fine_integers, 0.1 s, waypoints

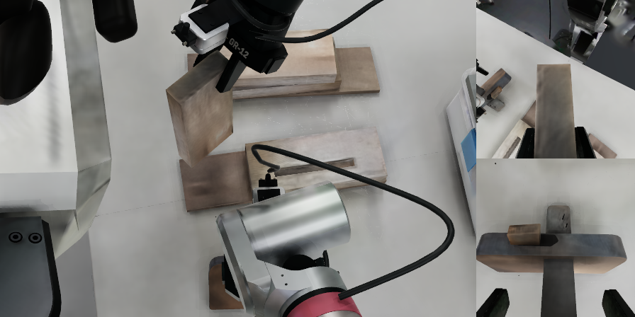R 239 -135 94, 1 -1 -100, 99 -14 1, 83. L 213 101 253, -54 -34 -77, -54 84 0, 28. Camera 161 -311 988, 7 37 -93, 98 -19 0
23880,-13504,9409,23648,20483,86,8275,21349,10064,25316,6863,-23644,2478,2812

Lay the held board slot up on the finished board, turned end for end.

24202,-13229,15808,22491,21733,177,8580,21347,10108,25307,7135,-23351,2487,1304
